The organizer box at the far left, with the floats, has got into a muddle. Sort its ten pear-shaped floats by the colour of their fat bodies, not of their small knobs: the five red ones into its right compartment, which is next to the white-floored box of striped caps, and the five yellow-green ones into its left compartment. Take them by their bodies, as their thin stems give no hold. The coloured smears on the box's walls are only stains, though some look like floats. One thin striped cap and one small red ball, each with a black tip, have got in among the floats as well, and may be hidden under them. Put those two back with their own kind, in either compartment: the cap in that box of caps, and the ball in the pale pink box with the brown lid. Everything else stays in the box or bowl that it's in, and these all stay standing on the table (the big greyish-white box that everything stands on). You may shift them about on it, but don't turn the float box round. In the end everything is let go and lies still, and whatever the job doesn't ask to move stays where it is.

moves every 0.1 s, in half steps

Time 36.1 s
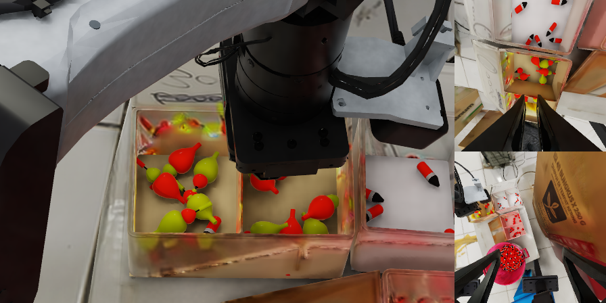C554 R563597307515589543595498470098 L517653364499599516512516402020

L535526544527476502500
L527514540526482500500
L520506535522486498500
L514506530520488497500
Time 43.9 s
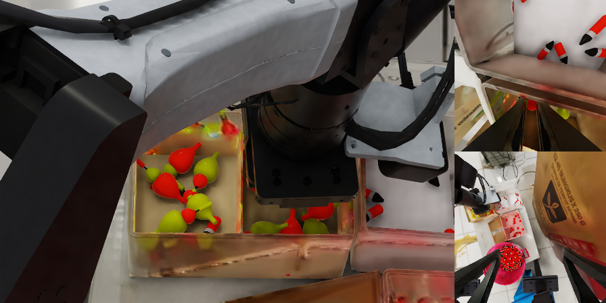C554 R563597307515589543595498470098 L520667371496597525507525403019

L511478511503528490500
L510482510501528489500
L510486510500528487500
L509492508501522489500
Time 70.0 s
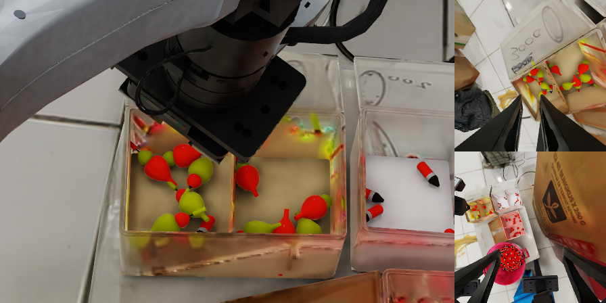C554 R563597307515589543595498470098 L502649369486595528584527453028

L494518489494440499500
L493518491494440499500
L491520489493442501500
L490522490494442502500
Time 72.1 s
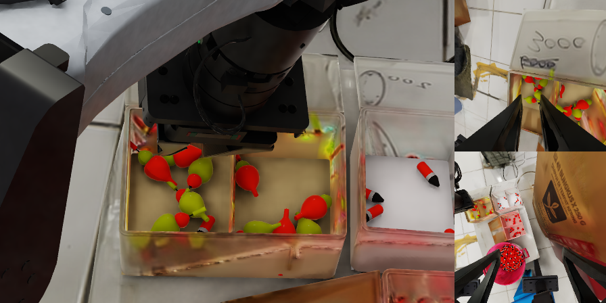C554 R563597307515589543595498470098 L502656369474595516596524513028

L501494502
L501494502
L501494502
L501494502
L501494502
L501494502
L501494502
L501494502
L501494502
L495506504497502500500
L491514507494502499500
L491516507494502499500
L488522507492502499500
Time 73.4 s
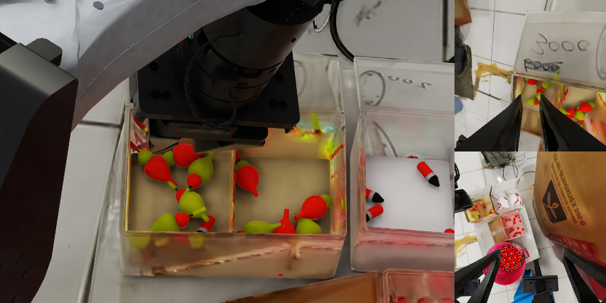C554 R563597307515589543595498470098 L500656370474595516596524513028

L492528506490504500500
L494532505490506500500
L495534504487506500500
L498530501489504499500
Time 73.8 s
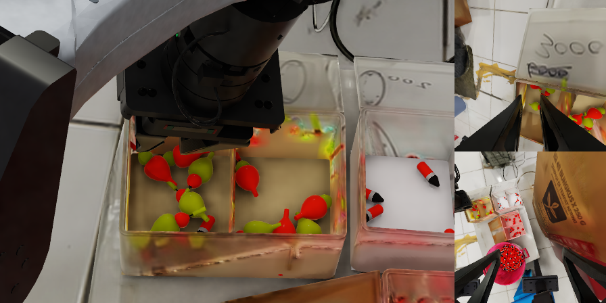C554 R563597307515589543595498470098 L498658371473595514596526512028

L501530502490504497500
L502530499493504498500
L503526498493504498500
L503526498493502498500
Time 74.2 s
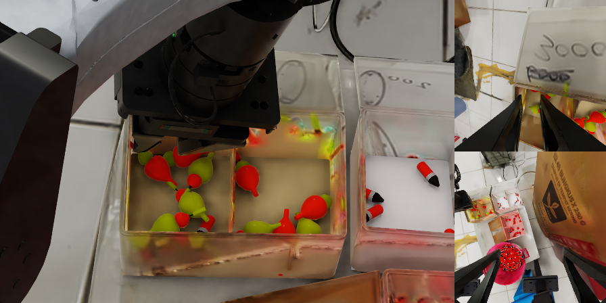C554 R563597307515589543595498470098 L498659372473595513596526511028

L502524496493502498500
L501524494493502498500
L501524494493502498500
L502524493493500498500
L503520495
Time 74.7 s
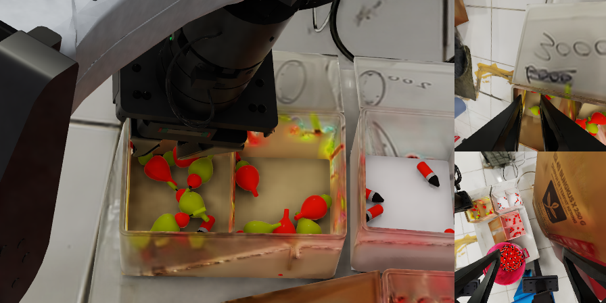C554 R563597307515589543595498470098 L498661372474596512596525510028

L502516496
L500510497
hold
hold
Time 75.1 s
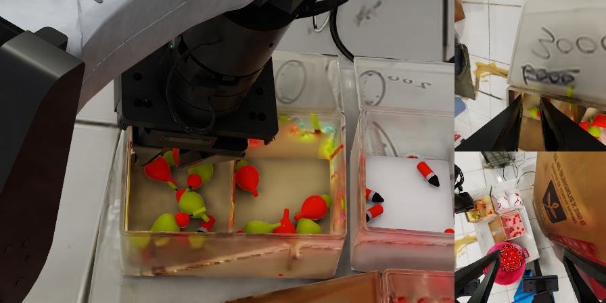C554 R563597307515589543595498470098 L498663371474596510596525510028

hold
L498508501
L497518502
L496518501
L495518504
L497516505
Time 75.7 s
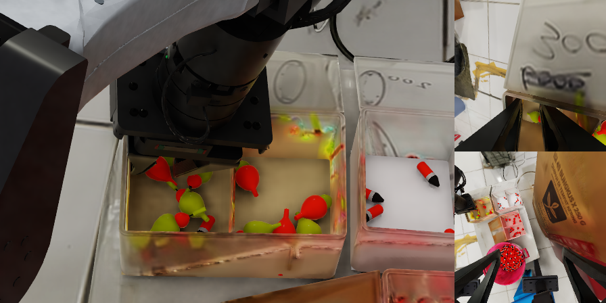C554 R563597307515589543595498470098 L497665371474596510596525510028

L497516505
L495516504
L494518505
L496516508
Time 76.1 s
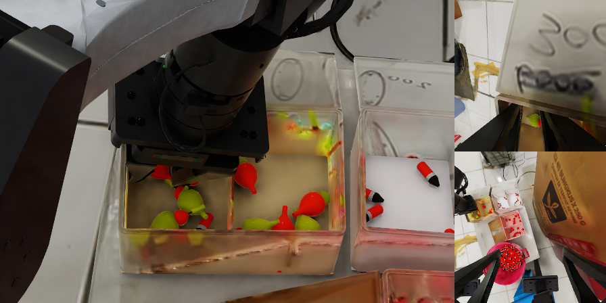C554 R563597307515589543595498470098 L497668371474596509596525509028

L495512509
L496508508
L497506505
L497504505501500502495
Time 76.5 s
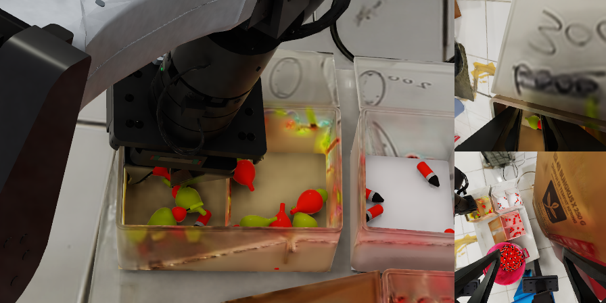C554 R563597307515589543595498470098 L497668371475596510596525509027

L497504505503500500495
L497504505501500502493
L497504505501500502493
L495502504501500502493
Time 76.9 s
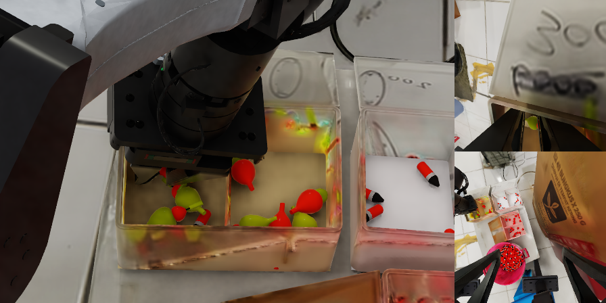C554 R563597307515589543595498470098 L497669371475596510597524509019

L495502504501500502493
L495502504501500502493
L495502504501500502495
L495502504501500502506
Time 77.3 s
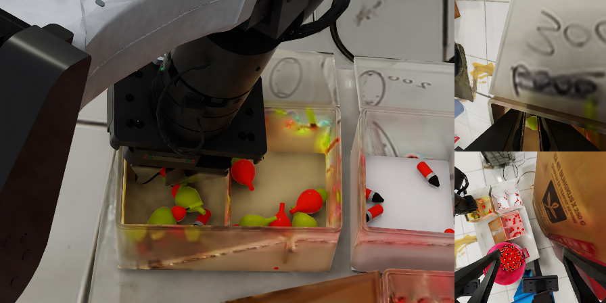C554 R563597307515589543595498470098 L497669371475596510597524509019

L497502502
L497502502
L497502502
L496502501
L496502501
L496502501
L496502501
L496502501
L496502501
L496502501
L496502501
L496502501
L496502501
L499488498
L502476496
L509454495
L515434493
L527408489
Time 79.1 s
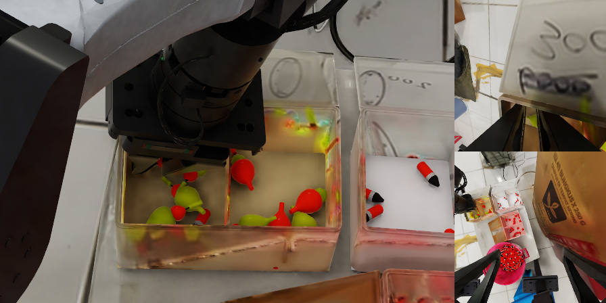C554 R563597307515589543595498470098 L496665373473596511596526509018

L534394481
L527406473
L526426465494500499500
L519456462491500502500
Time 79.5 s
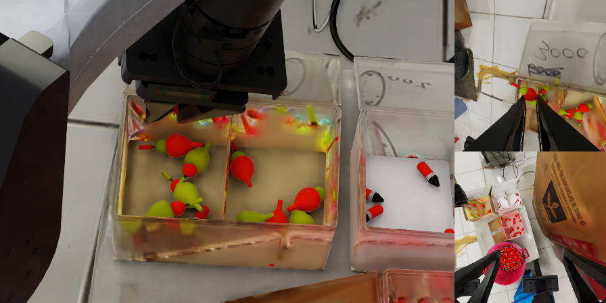C554 R563597307515589543595498470098 L499654374474596514596525510018

L516472465491500502500
L515480470492498499500
L516478475
L520474480
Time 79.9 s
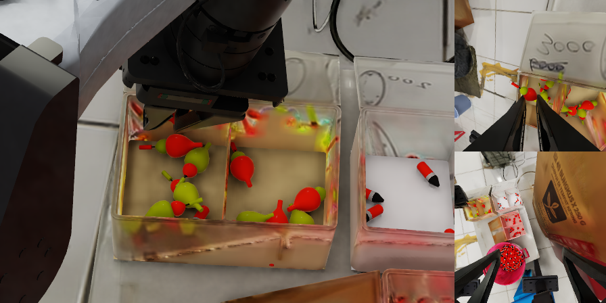C554 R563597307515589543595498470098 L498654373472595511596527510018

L520474480
L519478482
L513486484
L509488493
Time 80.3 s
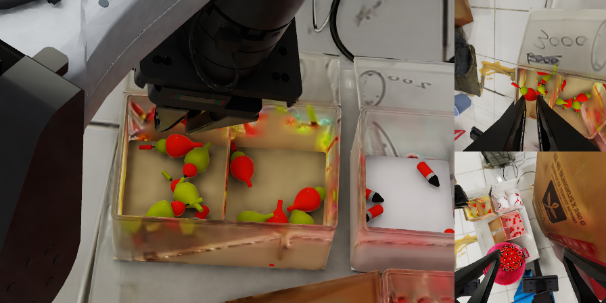C554 R563597307515589543595498470098 L500652370472596510596527510018

L503492498
L501494502
L501494502
L500494503
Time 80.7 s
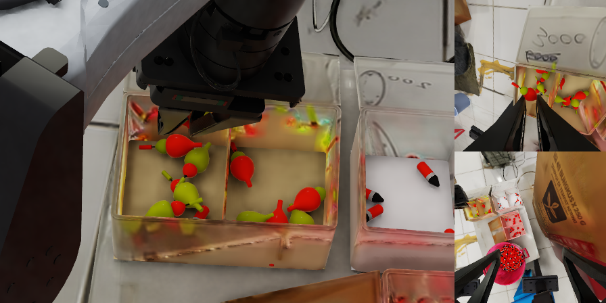C554 R563597307515589543595498470098 L501651370473596509596526510018

L500494503
L500494503
L500494503
L500494503
L500494503
L500494503
L500494503
L507494502500514500500
L512496503496528498500
L518496504493542498500
L524496504492552496500
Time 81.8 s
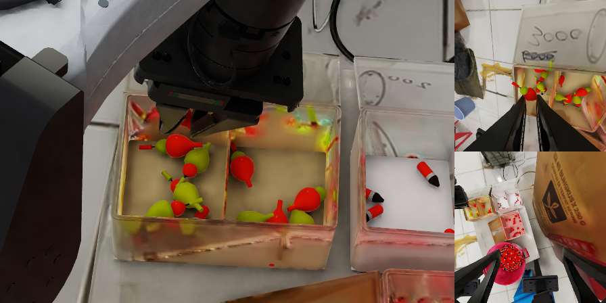C554 R563597307515589543595498470098 L501652370474596509597526499018

L529496505491558495500
L532496505491562495500
L537496504491564495500
L537498504491564495500
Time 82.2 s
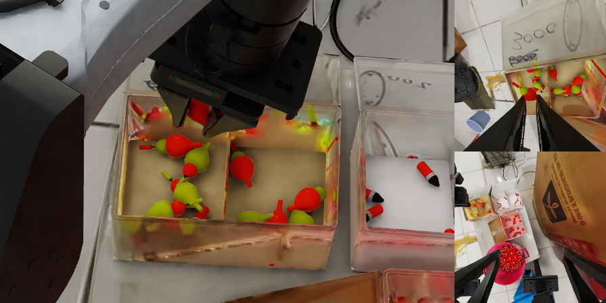C554 R563597307515589543595498470098 L504651370479597510593523472018

L537502504490564497500
L535508503490564497500
L534516501489564499500
L532526498487566500500
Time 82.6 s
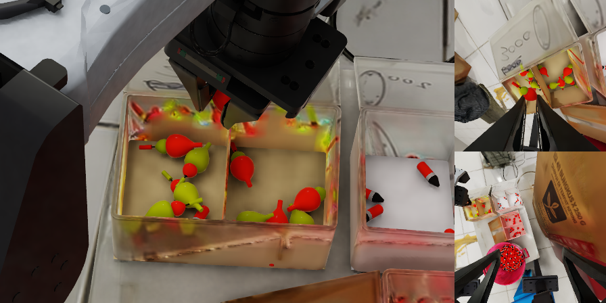C554 R563597307515589543595498470098 L508648371484598512582520447018

L534528501487566500500
L535530503490566500500
L537534504492566499500
L534542501490566500500
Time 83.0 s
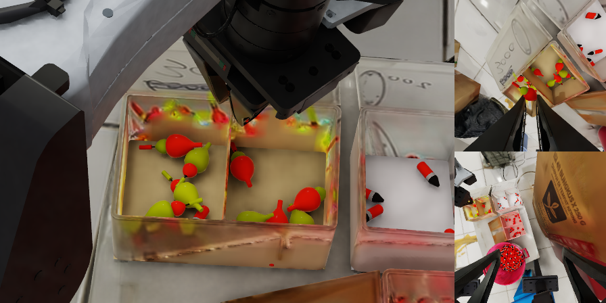C554 R563597307515589543595498470098 L512648371489598514563518425018

L533546500488566501500
L532548498488566501500
L530550499490566503500
L530554499491566502500
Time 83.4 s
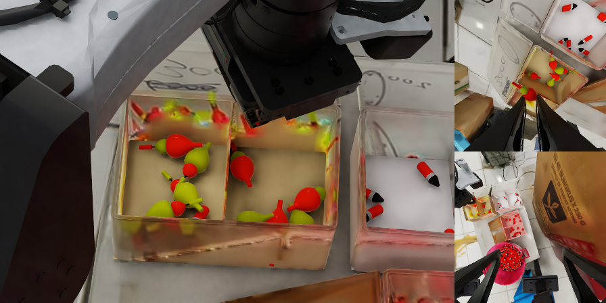C554 R563597307515589543595498470098 L514649372492599515539517409018

L527558499491566502500
L526560497491568502500
L524554501494564499500
L522552505498560497500
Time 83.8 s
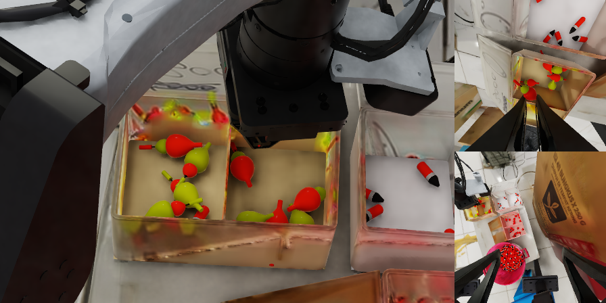C554 R563597307515589543595498470098 L516656371494599513511513402017

L519552505498542497500
L517544509501528494500
L517536512502516493500
L513536507501510494500
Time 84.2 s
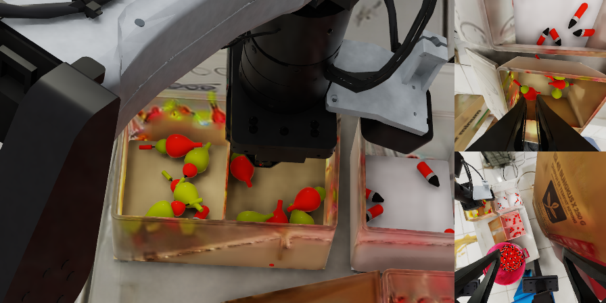C554 R563597307515589543595498470098 L517661372496599513499513401017

L512532506501508494500
L511532504498506494500
L508532501496504495500
L510528500496504495500
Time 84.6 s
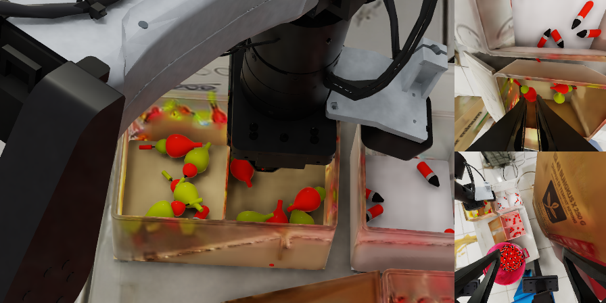C554 R563597307515589543595498470098 L517663373497599514498514401017

L509532498498504497500
L506536498496504498500
L505534496496504498514
L506528498496504498511
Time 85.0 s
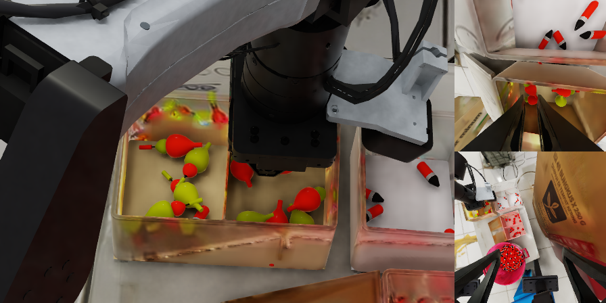C554 R563597307515589543595498470098 L518664373497599514498514401024

L506528495496504498506
L503526495494504499500
L503526495494504499500
L503526495494504499500
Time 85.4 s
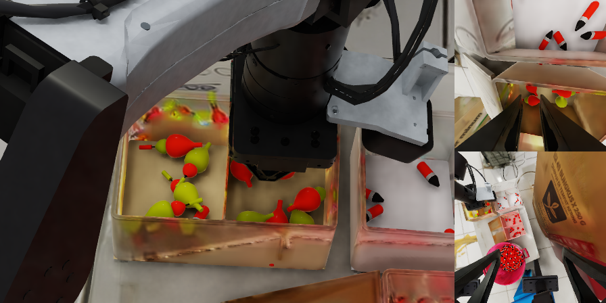C554 R563597307515589543595498470098 L518664373498599514497514401028

L503524495494504499500
L503524495
L502522496
L499520496
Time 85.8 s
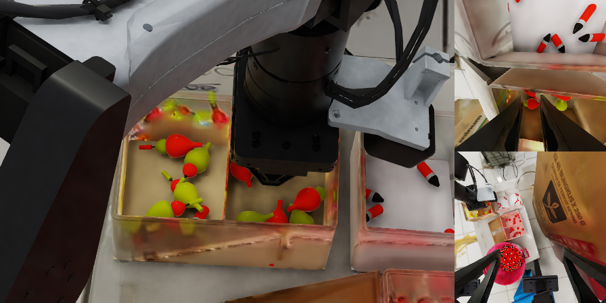C554 R563597307515589543595498470098 L519666373499599513496513401028

L498516497
L498508497
hold
hold
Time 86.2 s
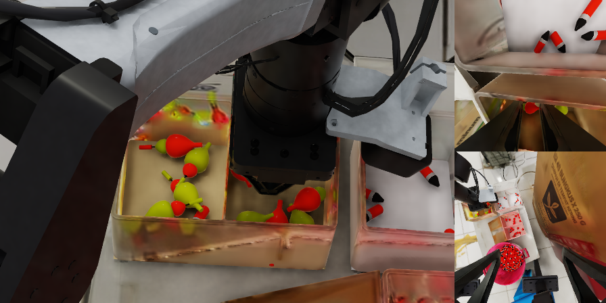C554 R563597307515589543595498470098 L518668372498599512496512401028

hold
L499484498
L500472497
L499448488497500502500
L497426480492500506500
L493432465488500507495
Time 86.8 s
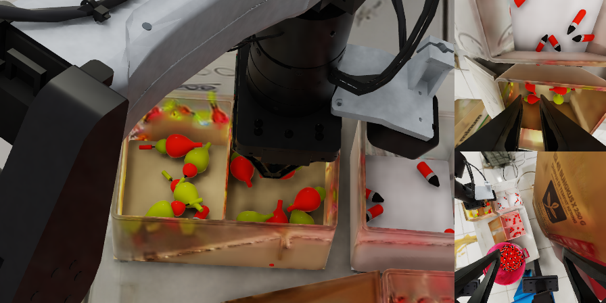C554 R563597307515589543595498470098 L519661373499599512496512401027

L484456451485500510495
L477482439480500513500
L484490447485500510500
L489490457489500506500
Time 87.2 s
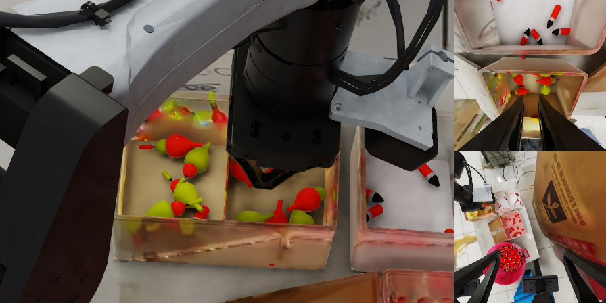C554 R563597307515589543595498470098 L516661367493600504494503400024

L491488466494498505500
L495476474497498502500
L500468480
L499470483
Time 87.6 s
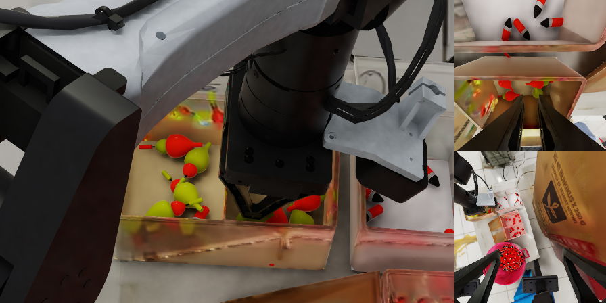C554 R563597307515589543595498470098 L515664363490599499494498400024

L499472486500498500500
L501470492
L505464496505498496500
L505464496505498496500
L505464496505498496500
L505464496505498496500
L505464496505498496500
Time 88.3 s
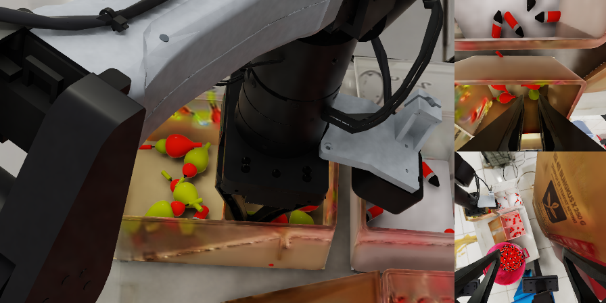C554 R563597307515589543595498470098 L515665362489599498494497400024

L505464496505498496500
L503468498
L500480497
L499494498
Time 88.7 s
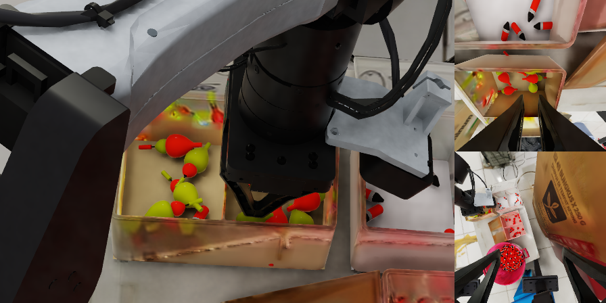C554 R563597307515589543595498470098 L515660362491600500495500400024

hold
L500504500
L501504502
L502504503
L501504502
L501504502
L501504502
L501504502
L501504502
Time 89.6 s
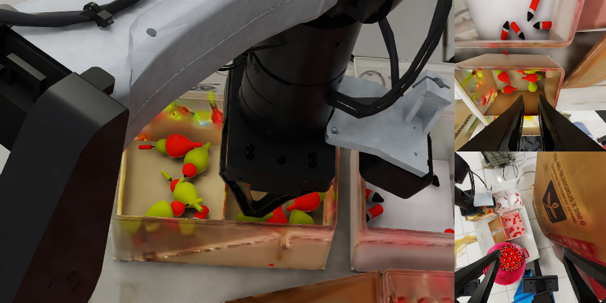C554 R563597307515589543595498470098 L515660362491600500495499400024

L501506502
L500506500
L500506500
L500512500
L502518499
L502520496
L502524496
